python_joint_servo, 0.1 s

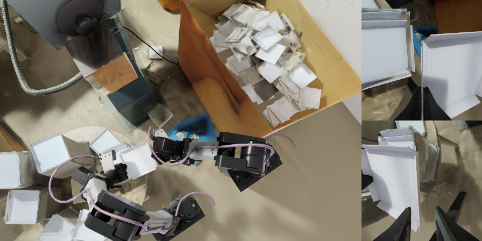R joints 47 110 44 11 -10 56, 250 125 241, 26 53 -81, -2 -83 -55, 26. L joints 31 113 53 -35 29 43, 278 266 228, 18 -45 -87, -23 -88 41, 2. Camera 146 71 1319, 16 -10 -98, -54 -84 0
right.servo_j([0.825, 1.915, 0.762, 0.196, -0.166, 0.982])
right.gripper.move(0.026)
left.servo_j([0.542, 1.977, 0.922, -0.610, 0.499, 0.759])
left.gripper.move(0.002)

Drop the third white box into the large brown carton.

right.servo_j([0.837, 1.981, 0.799, 0.243, -0.160, 0.989])
left.gripper.move(0.000)
